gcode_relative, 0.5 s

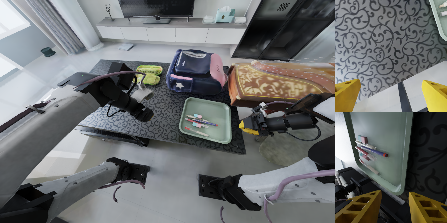R 268 -329 85, 6 64 -77, -9 -76 -64, 35. L 266 167 170, 27 -17 -95, -51 -86 0, 80. Camera 62 -8 551, 48 13 -87, 14 -99 -7

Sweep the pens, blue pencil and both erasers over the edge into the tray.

T1 G91 G1 X0.1 Y0.3 Z0.1 A0.0 B0.0 C0.0 S35.7
T2 G91 G1 X0.0 Y0.0 Z0.0 A0.0 B0.0 C0.0 S80.1
